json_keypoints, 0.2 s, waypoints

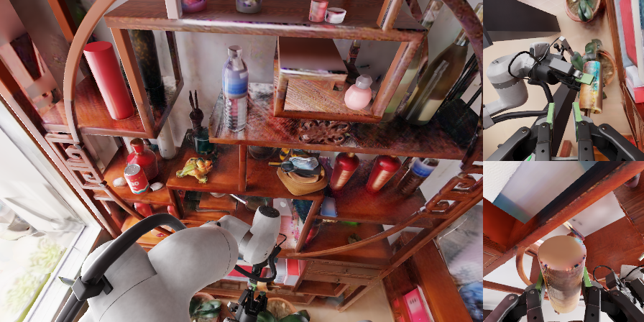R 293 -2 -18, 87 -31 39, 0 77 63, 50. L 270 23 120, -28 6 -96, 92 -27 -29, 28. Camera -57 65 1099, 69 5 -72, 8 -100 2
{"right": {"points": [189.3, 36.0, -64.4, 293.5, -28.9, -40.3, 293.3, 25.4, 4.2]}, "left": {"points": [304.1, 16.2, 234.7, 292.3, 16.9, 112.8, 248.1, 29.9, 126.7]}}

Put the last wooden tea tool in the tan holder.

{"right": {"points": [195.7, 32.2, -38.0, 301.9, -12.7, -1.6, 301.4, 11.3, 17.1]}, "left": {"points": [295.4, 100.9, 242.2, 283.2, 105.9, 120.5, 237.4, 112.4, 135.0]}}
